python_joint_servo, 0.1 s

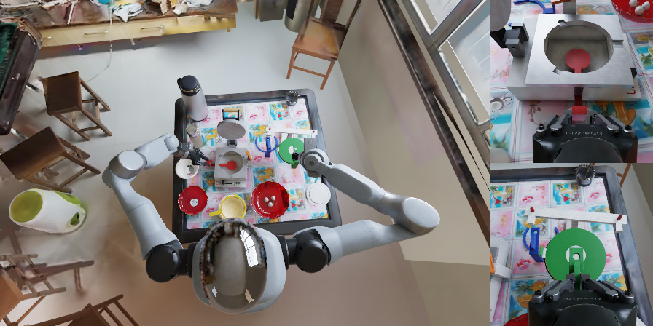R joints -131 -13 84 126 138 -29 58, 442 -317 263, 46 -4 -89, -7 -100 0, 9. L joints 155 58 -60 -65 -67 -17 43, 509 151 60, -7 -56 -83, -99 11 0, 24. Camera 19 -27 1361, 34 -2 -94, -8 -100 0
right.servo_j([-2.289, -0.224, 1.475, 2.192, 2.408, -0.508, 1.009])
right.gripper.move(0.009)
left.servo_j([2.704, 1.018, -1.054, -1.139, -1.171, -0.300, 0.757])
left.gripper.move(0.024)

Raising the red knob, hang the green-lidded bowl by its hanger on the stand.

right.servo_j([-2.313, -0.143, 1.445, 2.136, 2.323, -0.530, 0.953])
right.gripper.move(0.000)
left.gripper.move(0.000)
